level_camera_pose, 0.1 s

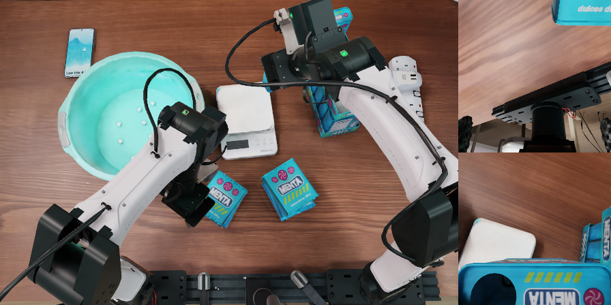R 103 689 409, -23 83 51, 92 0 40, 79. L -124 764 127, -24 91 -33, 81 0 -59, 88. Camera 903, -2 95 30, 100 2 0
R526672352477583551592500540079 L469691282476591467581500441088

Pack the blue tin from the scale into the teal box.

R535659354475578558592500540037 L474689283476591466581499442088
